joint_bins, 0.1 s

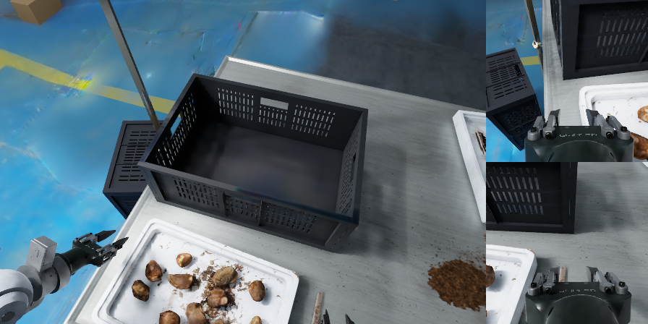R joints -121 55 52 139 43 -41 9, 326 -317 107, 73 6 -69, 9 -100 1, 44. L joints 119 -53 -47 -140 -48 41 -17, 338 274 102, 72 -11 -69, -14 -99 1, 44. Camera 184 -133 869, 53 17 -83, 31 -95 0

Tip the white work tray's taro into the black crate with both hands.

133 125 114 131 137 127 151 108 124 133 136 127 120 128 113 108
